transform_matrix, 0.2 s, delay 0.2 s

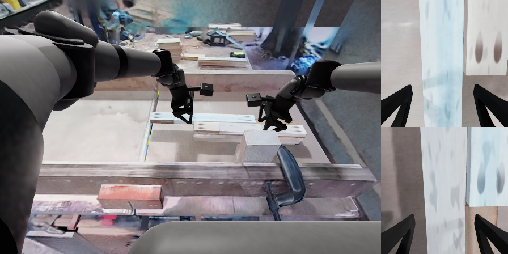R 523 -190 69, 1 28 -96, 100 -6 -1, 66. L 581 67 70, -1 -30 -95, -100 4 0, 68. Base. Camera 64 61 536, 70 0 -72, 0 -100 0
right matrix: 0.058 0.998 0.012 0.523 0.959 -0.059 0.279 -0.190 0.279 -0.005 -0.960 0.069; gripper: 0.066
left matrix: -0.037 -0.999 -0.013 0.581 -0.954 0.039 -0.296 0.067 0.297 0.001 -0.955 0.070; gripper: 0.068
base: 0.000 0.000 0.000

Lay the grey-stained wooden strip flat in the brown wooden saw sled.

right matrix: 0.050 0.999 0.011 0.523 0.958 -0.051 0.282 -0.191 0.282 -0.004 -0.959 0.060; gripper: 0.030
left matrix: -0.037 -0.999 -0.014 0.581 -0.954 0.040 -0.296 0.067 0.296 0.002 -0.955 0.061; gripper: 0.030
